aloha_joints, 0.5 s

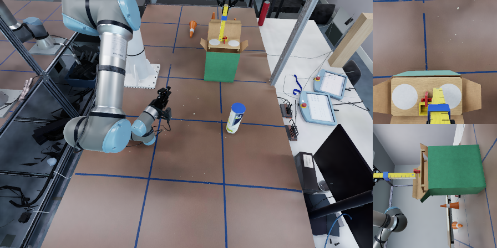R joints 8 -101 88 56 72 95, 265 -352 208, 39 92 0, 0 0 -100, 35. L joints -55 -170 -86 -45 -126 47, 560 14 482, -1 0 -100, -100 5 1, 23. Camera 421 -1128 995, -4 57 -82, 100 7 0
[-0.961, -2.962, -1.500, -0.782, -2.199, 0.823, 0.26, 0.148, -1.764, 1.530, 0.970, 1.264, 1.666, 0.40]

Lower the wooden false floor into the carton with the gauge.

[-0.968, -2.952, -1.511, -0.776, -2.202, 0.829, 0.00, 0.148, -1.765, 1.529, 0.970, 1.264, 1.666, 0.40]
